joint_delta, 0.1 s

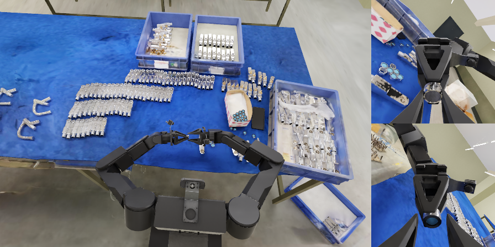R joints -67 33 84 -87 -16 22 -38, 436 24 167, -9 100 0, 70 6 71, 37. L joints 48 -42 -64 91 112 -30 -29, 432 44 164, 10 -100 -1, -70 -7 71, 22. Camera -111 19 1220, 52 3 -86, 7 -100 1

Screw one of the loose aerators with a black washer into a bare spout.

R496515502499506508488501 L500500500500500500500493
